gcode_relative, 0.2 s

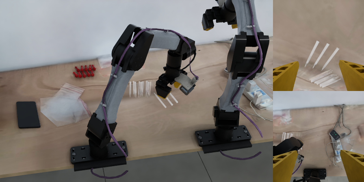R 274 -271 307, 47 0 -88, 0 -100 0, 93. L 235 -86 46, -1 3 -100, -68 73 3, 86. Camera -795 229 972, 75 -13 -65, -17 -99 0

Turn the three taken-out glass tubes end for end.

T2 G91 G1 X7.2 Y7.5 Z-5.0 A-0.1 B0.3 C-8.0 S87.9
